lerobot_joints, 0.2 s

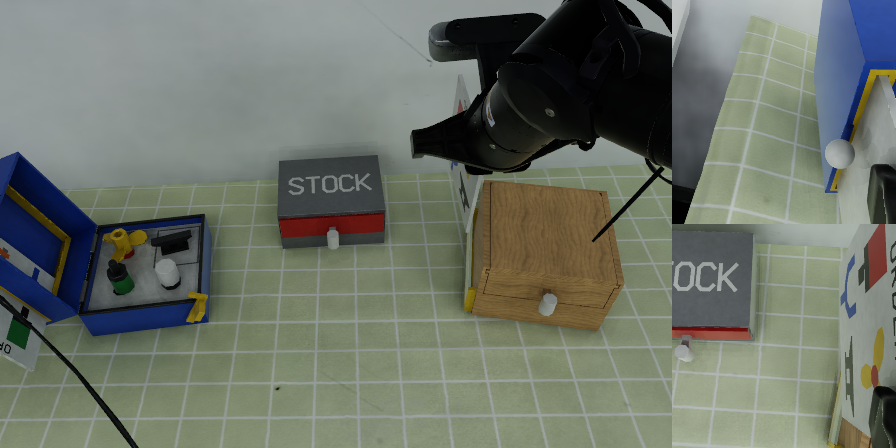R joints 36 106 -95 -23 55 40, 434 -87 218, 58 1 -82, 4 -100 2, 4. L joints 46 83 -27 77 -44 -65, 322 414 144, 87 -6 -48, 11 -94 31, 4. Camera 24 42 581, 67 2 -74, -1 -100 -4
{"right_j1.pos": 35.6, "right_j2.pos": 105.8, "right_j3.pos": -94.8, "right_j4.pos": -23.2, "right_j5.pos": 54.5, "right_j6.pos": 40.1, "right_grip.pos": 4, "left_j1.pos": 45.8, "left_j2.pos": 83.3, "left_j3.pos": -27.5, "left_j4.pos": 76.5, "left_j5.pos": -44.5, "left_j6.pos": -65.2, "left_grip.pos": 4}

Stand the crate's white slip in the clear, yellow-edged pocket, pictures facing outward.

{"right_j1.pos": 34.7, "right_j2.pos": 113.1, "right_j3.pos": -102.1, "right_j4.pos": -18.6, "right_j5.pos": 66.4, "right_j6.pos": 48.2, "right_grip.pos": 0, "left_j1.pos": 44.3, "left_j2.pos": 84.0, "left_j3.pos": -28.3, "left_j4.pos": 75.2, "left_j5.pos": -43.4, "left_j6.pos": -65.1, "left_grip.pos": 0}
